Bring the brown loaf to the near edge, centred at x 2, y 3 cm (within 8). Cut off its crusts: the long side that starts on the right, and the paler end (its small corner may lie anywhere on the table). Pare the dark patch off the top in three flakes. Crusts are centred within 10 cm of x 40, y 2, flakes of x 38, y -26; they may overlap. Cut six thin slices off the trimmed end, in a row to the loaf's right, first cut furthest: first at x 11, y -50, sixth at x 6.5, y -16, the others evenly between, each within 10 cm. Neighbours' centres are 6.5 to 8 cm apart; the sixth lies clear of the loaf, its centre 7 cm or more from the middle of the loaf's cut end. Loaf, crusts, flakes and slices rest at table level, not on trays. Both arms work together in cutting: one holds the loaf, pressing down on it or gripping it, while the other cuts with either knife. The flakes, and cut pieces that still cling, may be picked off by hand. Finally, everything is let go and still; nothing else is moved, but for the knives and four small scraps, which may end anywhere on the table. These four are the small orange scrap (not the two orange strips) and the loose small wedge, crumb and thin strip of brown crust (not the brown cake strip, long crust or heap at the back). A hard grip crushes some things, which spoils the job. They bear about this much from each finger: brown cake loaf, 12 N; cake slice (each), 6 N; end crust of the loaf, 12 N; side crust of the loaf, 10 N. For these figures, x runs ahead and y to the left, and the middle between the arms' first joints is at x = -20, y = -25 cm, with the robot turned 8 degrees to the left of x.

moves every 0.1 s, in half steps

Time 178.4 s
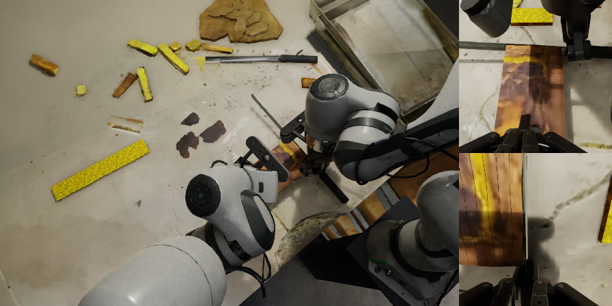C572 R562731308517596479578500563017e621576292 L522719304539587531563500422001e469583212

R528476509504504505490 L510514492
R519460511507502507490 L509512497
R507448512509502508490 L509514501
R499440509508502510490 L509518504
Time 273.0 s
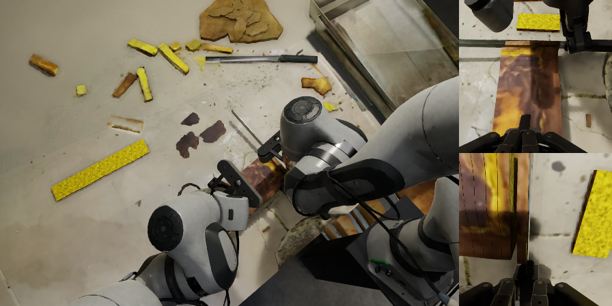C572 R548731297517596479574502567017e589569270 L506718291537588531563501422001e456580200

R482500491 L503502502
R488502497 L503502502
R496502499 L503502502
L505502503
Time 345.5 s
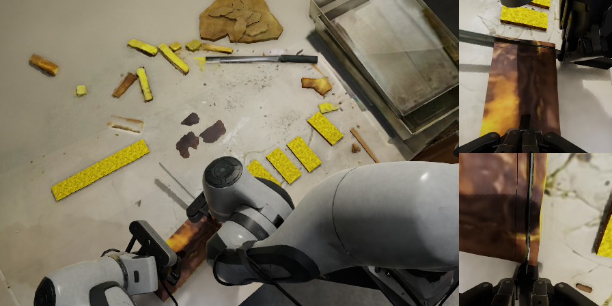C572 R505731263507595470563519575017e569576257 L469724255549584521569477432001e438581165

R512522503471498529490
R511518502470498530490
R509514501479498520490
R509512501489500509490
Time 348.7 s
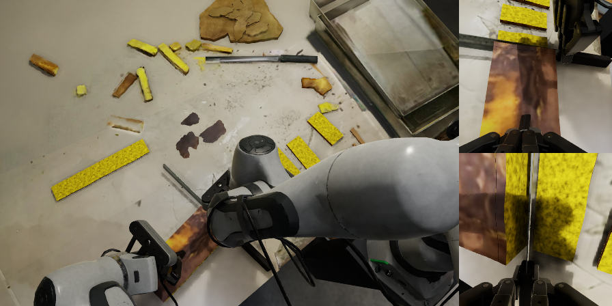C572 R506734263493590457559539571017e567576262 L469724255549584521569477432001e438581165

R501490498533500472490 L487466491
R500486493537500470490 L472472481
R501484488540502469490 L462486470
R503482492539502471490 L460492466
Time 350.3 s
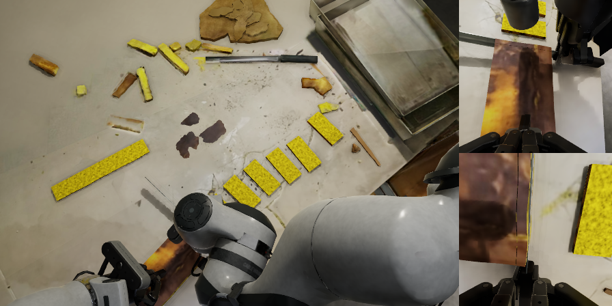C572 R496733255514598483564504577017e564579252 L458720244551584521570474434001e443580151

R488488475 L476494486501504503500
R488488475 L476494486
R490488476503500495490 L475494488
R495488479502500494490 L475494490
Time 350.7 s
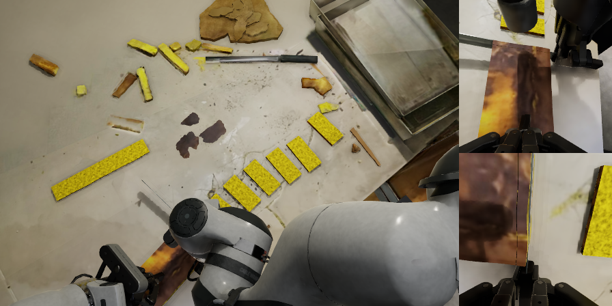C572 R494732253514598484564504577017e563579251 L458720242551583520570473433001e443580150

R497488483502500494490 L477494494
R502488487502500494490 L479494498
R502488487 L479494498
R503488488 L479494498
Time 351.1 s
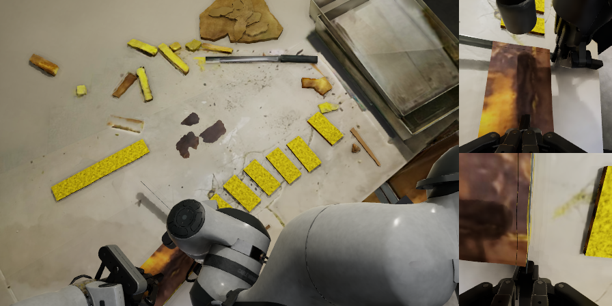C572 R493733252514598483564504577017e562580251 L457720242551583520570473433001e443580149

R503486488 L481494499
R504488491 L482494498
R503490495 L487496498
R503492499 L491498496
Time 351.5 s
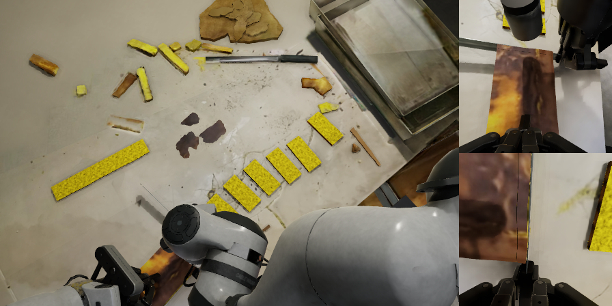C572 R493732251516597484564502577017e562580250 L455720242551584521569475432001e444579149

R503494502 L495502497
R502494504
R502496504
R502496504
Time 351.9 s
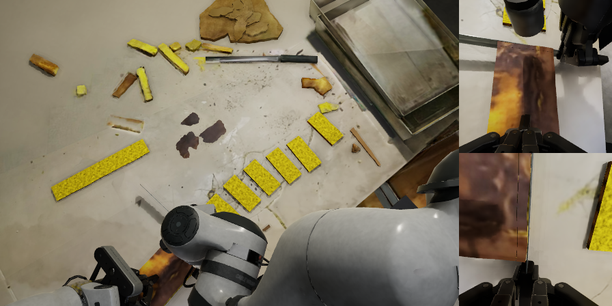C572 R493731251517597485564501577017e562580250 L454720241550584520569475432001e445579149

R502496504 L502500504
R503496502 L504498505
R503496502 L504498505
R504496501 L504498505
R504496501 L504498505
R504496501 L504498505
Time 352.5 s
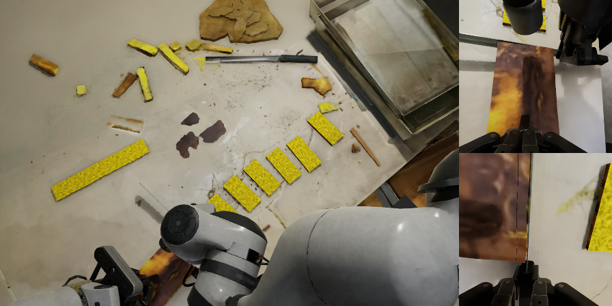C572 R493731251516597485564502577017e563580250 L454720241550584520569475432001e445579150

R504498501 L502500504
R506500499
R507500500
R506500502
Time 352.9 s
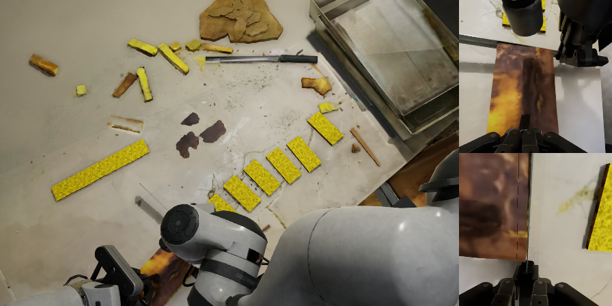C572 R493731251516597484564502577017e563579250 L455720242550584520569475432001e445579150

R504500501
hold
hold
hold
hold
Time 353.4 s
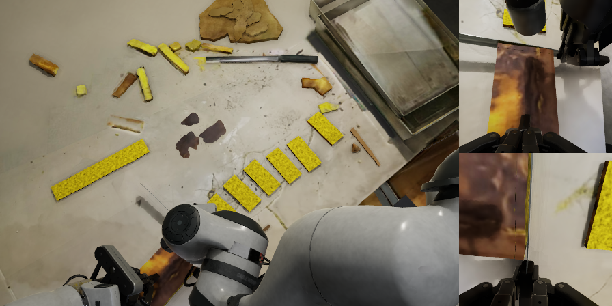C572 R494731251516597484564502577017e563579250 L455720242550584520569475432001e445579150

hold
hold
hold
hold
R511498509503500502490 L506506499
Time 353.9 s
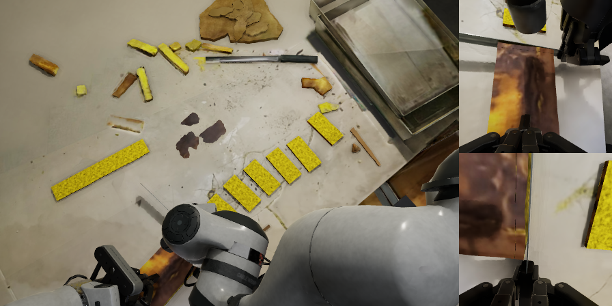C572 R494731251516597484564502577017e563579250 L455720242550584520569475432001e445579150

R524496518504498505490 L511512495500498500500
R520478521506500506490 L509510494
R510460517508500510490 L508508496
R499444512508502510490 L508512496
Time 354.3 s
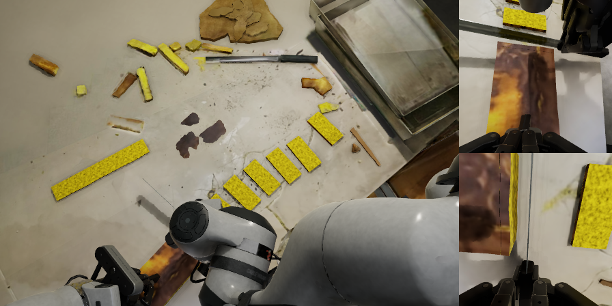C572 R496729254515598487563500578017e566577251 L455721242550584520569474433001e444579150

R492436504508502513490 L508518496
R482446491505502511490 L511520495
R477460480503500507490 L511520495
R475476476 L509518497
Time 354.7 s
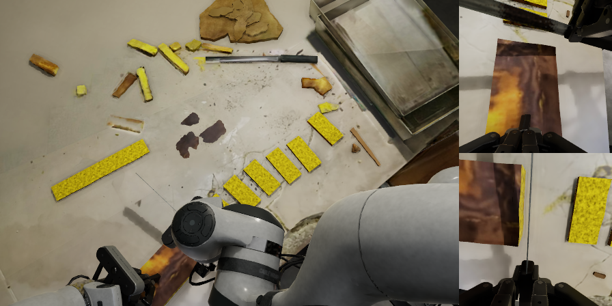C572 R494720254510599490563502578017e574573254 L455723242550584520569474433001e443580152

R477488480 L508514496
R480502484 L508510496
R480508487 L506506494
R479514488 L506504494
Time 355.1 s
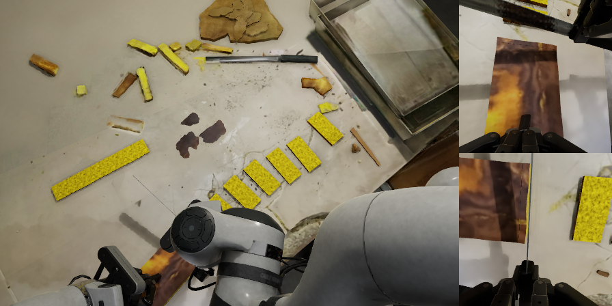C572 R494719253509599490563502578017e574573253 L455724242550584520569475433001e442580153

R479518488 L506504494
R477524487 L506504494
R476530486 L506504494
R475530488 L506504494
R475528488 L506504494
R472524488 L506502494
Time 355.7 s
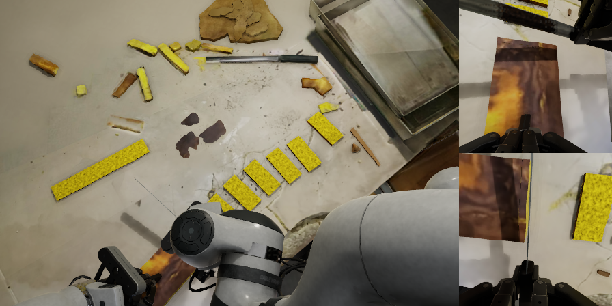C572 R494720252510599490562501578017e574573253 L455724242550584521570475433001e442580153

R469520489 L506502494
R469520489 L506502494
R471520490 L505502496
R476520489 L503502495
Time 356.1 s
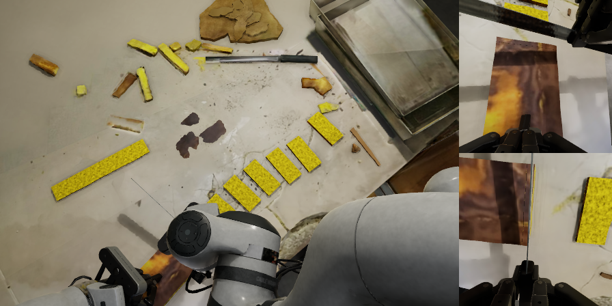C572 R492721252510599491562501578017e572574252 L456724241550584521570475433001e442580153

R484520492 L503502495
R492516497 L502500497
R497508501
hold
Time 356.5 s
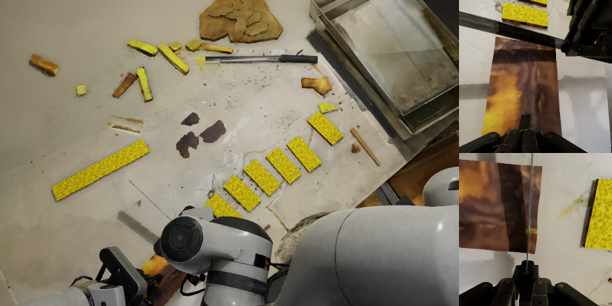C572 R490724251510599491563500578017e569576250 L456724241550584521570475433001e442580153

R504492501
R504490501
R504490501
R504490501
R504490501
R504490501
R504492501
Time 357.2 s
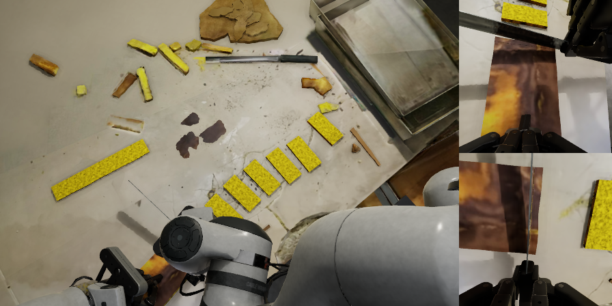C572 R490724251510599491563500577017e568576250 L456724241550584521570475433001e442580153

R506494502
R509496501
R511500502
R512502501
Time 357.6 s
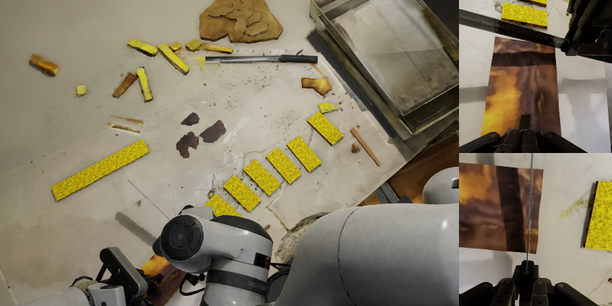C572 R489723251510599491563501578017e569576251 L456724241550584521570475433001e442580153

R509502501
R504500501
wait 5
R496506502
R493514503498502499490
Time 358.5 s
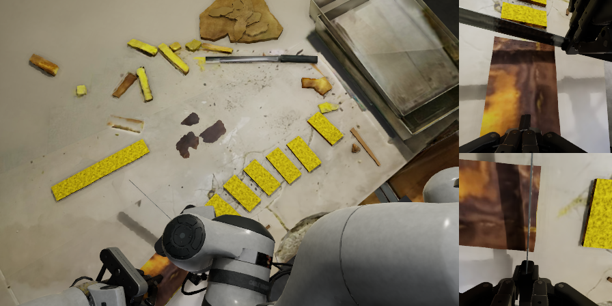C572 R490723251510599490563501578017e570576251 L456724241550584520570475433001e442580153

R493518503
R493524503
R494530501
R494534498
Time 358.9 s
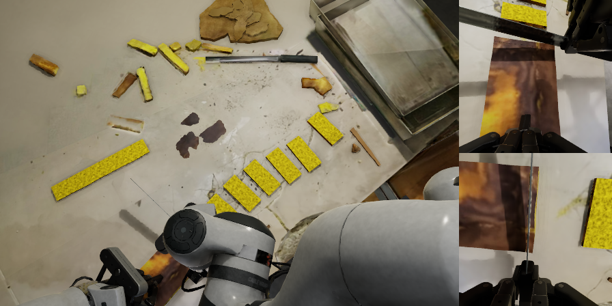C572 R490723251510599489564503577017e569576251 L456724241550584520570475433001e442580153

R494536498
R489536498
R487536498
R484536499
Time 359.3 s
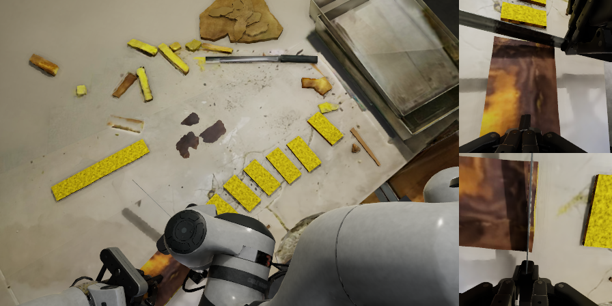C572 R491724251510599488564502577017e569576251 L456724241550584520570475433001e442580153

R485538497
R483540496
R483544496
R483546493
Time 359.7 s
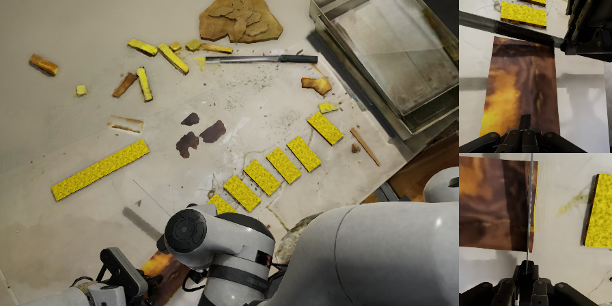C572 R491725251510599488564503577017e569576251 L456724241550584520570475433001e442580153

R481548492
R481548492
R480550491
R480550491
R481550489
R479550488
R479552488
R479552488
R479552488
R480552491
R480552491
R480552491
R480552491
R500500500500500500490
hold
